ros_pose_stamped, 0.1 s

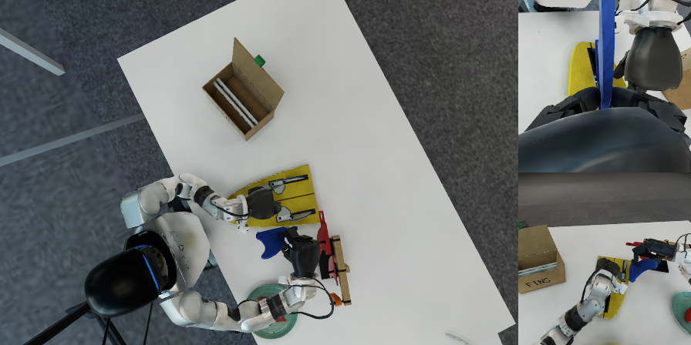R 297 -92 160, -45 66 -60, 41 75 52, 6, tips -21 74 119, -20 96 119, -53 48 55. L 286 13 69, -1 -1 -100, 85 -53 -1, 32, tips 25 60 122, 29 109 118, 58 47 55. Camera 298 64 1049, 2 4 -100, 92 -40 0
right_pose: {position: {x: 0.2973, y: -0.0925, z: 0.1602}, orientation: {x: -0.119, y: -0.888, z: -0.332, w: 0.296}}
right_gripper: {position: 0.0061}
right_thumb: {thumb_x: -0.0206, thumb_y: 0.0745, thumb_z: 0.1191}
right_index: {index_x: -0.0204, index_y: 0.0956, index_z: 0.1195}
right_middle: {middle_x: -0.0534, middle_y: 0.0476, middle_z: 0.0549}
left_pose: {position: {x: 0.2861, y: 0.0128, z: 0.0692}, orientation: {x: 0.875, y: 0.484, z: -0.007, w: 0.001}}
left_gripper: {position: 0.0325}
left_thumb: {thumb_x: 0.0255, thumb_y: 0.0601, thumb_z: 0.1217}
left_index: {index_x: 0.0290, index_y: 0.1088, index_z: 0.1184}
left_middle: {middle_x: 0.0580, middle_y: 0.0470, middle_z: 0.0554}

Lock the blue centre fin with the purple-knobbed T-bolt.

right_pose: {position: {x: 0.2977, y: -0.0933, z: 0.1618}, orientation: {x: -0.119, y: -0.888, z: -0.333, w: 0.294}}
right_gripper: {position: 0.0000}
right_index: {index_x: -0.0205, index_y: 0.0960, index_z: 0.1196}
right_middle: {middle_x: -0.0534, middle_y: 0.0476, middle_z: 0.0548}
left_pose: {position: {x: 0.2863, y: 0.0104, z: 0.0717}, orientation: {x: 0.876, y: 0.481, z: -0.006, w: 0.004}}
left_gripper: {position: 0.0383}
left_thumb: {thumb_x: 0.0253, thumb_y: 0.0606, thumb_z: 0.1216}
left_middle: {middle_x: 0.0580, middle_y: 0.0470, middle_z: 0.0553}
